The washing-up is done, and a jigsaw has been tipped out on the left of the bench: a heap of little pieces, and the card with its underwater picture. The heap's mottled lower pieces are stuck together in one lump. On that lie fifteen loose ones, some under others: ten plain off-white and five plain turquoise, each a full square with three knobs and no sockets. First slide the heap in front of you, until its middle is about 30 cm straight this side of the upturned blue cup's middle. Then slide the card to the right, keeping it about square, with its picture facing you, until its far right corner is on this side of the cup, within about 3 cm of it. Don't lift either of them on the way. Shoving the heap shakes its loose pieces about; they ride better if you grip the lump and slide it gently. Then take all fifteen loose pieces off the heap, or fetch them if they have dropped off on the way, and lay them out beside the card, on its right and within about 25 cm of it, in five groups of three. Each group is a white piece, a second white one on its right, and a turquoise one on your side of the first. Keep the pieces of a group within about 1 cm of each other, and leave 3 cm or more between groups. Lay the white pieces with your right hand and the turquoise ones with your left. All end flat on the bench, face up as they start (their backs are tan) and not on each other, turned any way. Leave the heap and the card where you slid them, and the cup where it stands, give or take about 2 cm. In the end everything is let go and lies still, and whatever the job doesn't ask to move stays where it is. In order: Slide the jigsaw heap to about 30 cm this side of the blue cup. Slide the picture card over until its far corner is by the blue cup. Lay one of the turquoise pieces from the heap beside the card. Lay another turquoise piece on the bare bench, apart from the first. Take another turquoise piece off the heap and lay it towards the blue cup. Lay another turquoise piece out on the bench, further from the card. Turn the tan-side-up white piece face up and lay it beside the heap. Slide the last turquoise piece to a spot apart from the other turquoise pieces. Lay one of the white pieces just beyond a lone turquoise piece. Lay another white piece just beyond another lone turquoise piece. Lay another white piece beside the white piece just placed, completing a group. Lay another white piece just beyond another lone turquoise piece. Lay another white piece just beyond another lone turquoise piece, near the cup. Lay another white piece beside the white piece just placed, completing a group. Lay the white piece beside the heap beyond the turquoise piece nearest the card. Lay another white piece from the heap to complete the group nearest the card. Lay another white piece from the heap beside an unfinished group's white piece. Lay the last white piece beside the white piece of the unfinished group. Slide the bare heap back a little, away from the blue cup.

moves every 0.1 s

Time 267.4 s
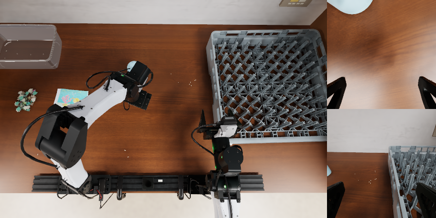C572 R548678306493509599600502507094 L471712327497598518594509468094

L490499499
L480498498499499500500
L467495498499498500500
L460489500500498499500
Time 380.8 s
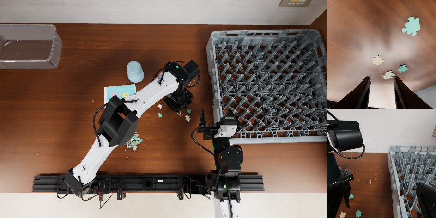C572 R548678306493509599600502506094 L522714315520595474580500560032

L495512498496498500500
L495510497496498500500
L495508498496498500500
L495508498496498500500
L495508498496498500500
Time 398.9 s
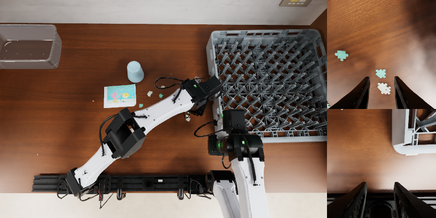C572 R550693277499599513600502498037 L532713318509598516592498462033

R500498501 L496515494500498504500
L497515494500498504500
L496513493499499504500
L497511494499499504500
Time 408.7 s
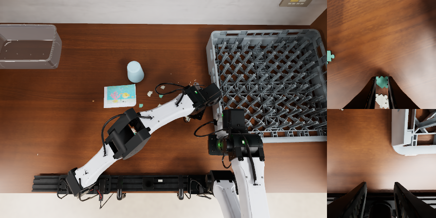C572 R550693277499599514600501499037 L531722316506598516593501463017

L502466499
L500463498502503497500
L503461501504506494500
L494461495504513494500
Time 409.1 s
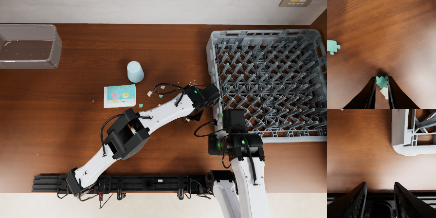C572 R550693277499599514600501499037 L528721314502599514592503461017

L486462490503518495500
L481466488503522495500
L483471488503523495500
L488475494502518496500
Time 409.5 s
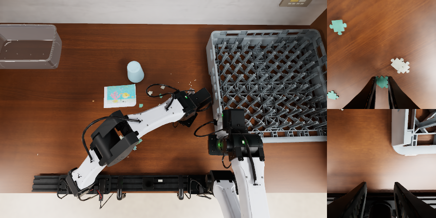C572 R550693277499599514600501499037 L521718309504599514584504446017

L493481499502515496500
L497486502503514495500
L499484502502510495500
L502483504502507494500
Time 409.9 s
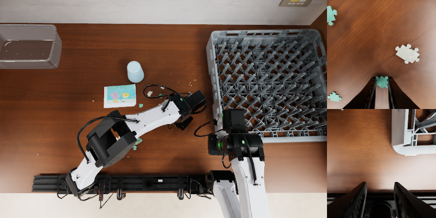C572 R550693277499599514600501499037 L517721307504599512576505436017

L506483507503504493500
L506484507503503494500
L505483506503502494500
L504486506502501495500
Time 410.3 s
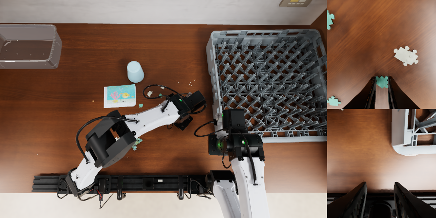C572 R550693277499599514600501499037 L518722307506599513575504434017

L504490505502501495500
L504490505502501496500
L503492505501501496500
L502494504501501497500
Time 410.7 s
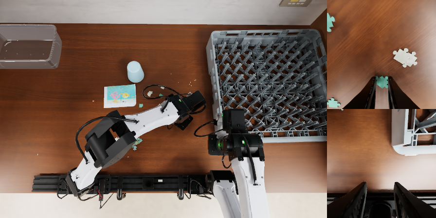C572 R550693277499599514600501499037 L518722307508599514575503434017

L502494504501501497500
L501495503500501497500
L501495503500501497500
L501495503
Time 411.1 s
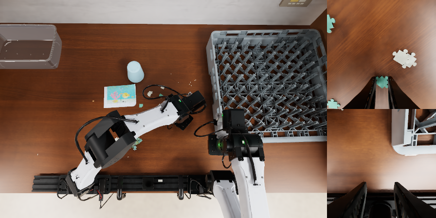C572 R550693277499599514600501499037 L518722307508599514575503434017

L501495503
L501495503
L501495503
L501495503
L501495503
L501495503
L501493504500501497507
L502492504501501497507
L504482504501501496500
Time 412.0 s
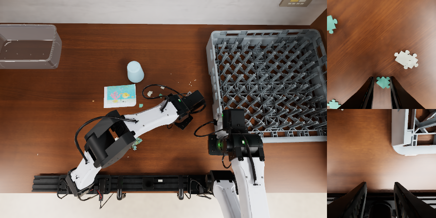C572 R550693277499599514600501499037 L518722308508599514576503435023

L506472503502502495500
L502469503502499495500
L498467503502497495500
L485465503502492495500
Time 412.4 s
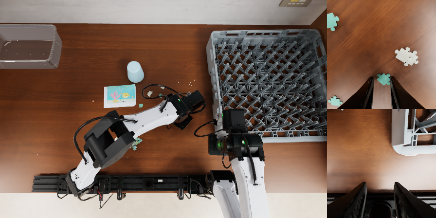C572 R550693277499599514600501499037 L517721307508599514576503435023

L471466502501487495500
L474470504501488496500
L472473505501488496500
L469476502501489496500
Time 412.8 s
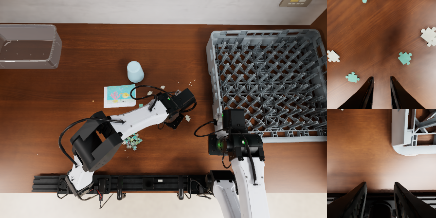C572 R550693277499599514600501499037 L506718306504599512583503444023

L462477501501488496500
L462475504502487495500
L463475505503487495500
L464477504503488495500
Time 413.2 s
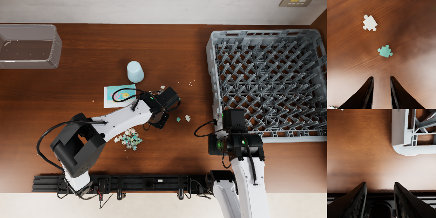C572 R550693277499599514600501499037 L491716305501599510589504455023

L464479504503488495500
L463480504503488496500
L464480504502488496500
L463481503502488496500
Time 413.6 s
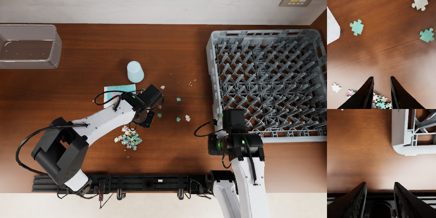C572 R550693277499599514600501499037 L478715305499600509594504466023

L462482502502488496500
L461483500502489496500
L461483500502489496500
L461484500501490497500
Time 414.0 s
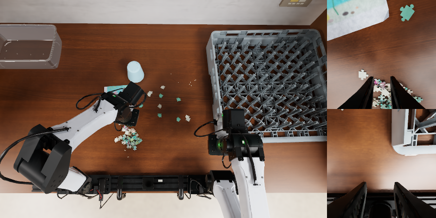C572 R550693277499599514600501499037 L465714305498600509598504479023

L462484500501491497500
L462485499501492497500
L461486498501492497500
L462486498501493497500
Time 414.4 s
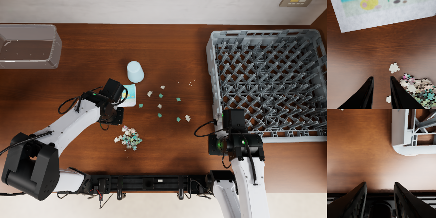C572 R550693277499599514600501499037 L449713304496600506600504494023

R495501504500497500500 L461486498501493497500
R490503509500494500500 L461487498501493497500
R487504512499493500500 L462487499501493497500
R481505518499492500500 L462487498501494497500
